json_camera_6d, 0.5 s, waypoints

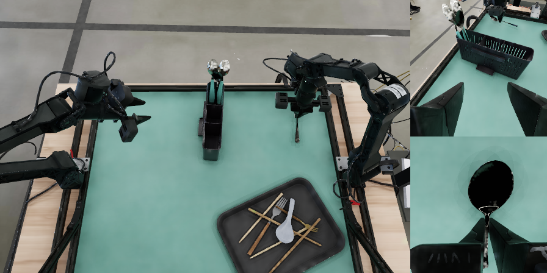R 336 -76 1117, -1 57 82, 100 8 -4, 5. L -182 -77 913, 76 -3 65, 38 83 -40, 50. Camera 1016, -1 -42 -91
{"right": {"position": [0.336, -0.076, 1.117], "rotation": [0.088, -0.815, 0.573, 0.996, 0.078, -0.042], "gripper": 0.005}, "left": {"position": [-0.182, -0.077, 0.913], "rotation": [0.532, -0.549, -0.645, 0.381, 0.835, -0.397], "gripper": 0.050}}

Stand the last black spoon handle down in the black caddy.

{"right": {"position": [0.276, -0.117, 1.086], "rotation": [-0.205, -0.924, 0.323, 0.968, -0.144, 0.204], "gripper": 0.000}, "left": {"position": [-0.182, -0.077, 0.913], "rotation": [0.533, -0.550, -0.643, 0.382, 0.835, -0.397], "gripper": 0.050}}
